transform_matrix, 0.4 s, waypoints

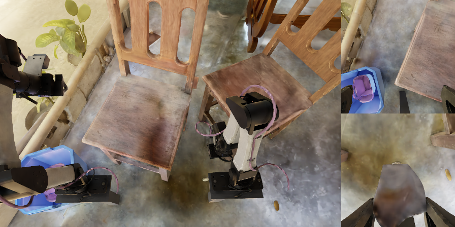R 161 -277 395, 13 1 -99, 11 -99 1, 48. L 270 355 815, 48 1 -88, 2 -100 0, 90. Camera -134 -44 1367, 47 -1 -88, -2 -100 0
right matrix: 0.984 0.114 0.135 0.161 0.114 -0.993 0.007 -0.277 0.135 0.008 -0.991 0.395; gripper: 0.048
left matrix: 0.877 0.023 0.479 0.270 0.023 -1.000 0.007 0.355 0.479 0.005 -0.878 0.815; gripper: 0.090

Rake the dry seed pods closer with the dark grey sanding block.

right matrix: 0.991 0.132 0.030 0.144 0.133 -0.991 -0.021 -0.272 0.027 0.024 -0.999 0.331; gripper: 0.005
left matrix: 0.877 0.023 0.480 0.270 0.023 -1.000 0.007 0.355 0.480 0.005 -0.877 0.816
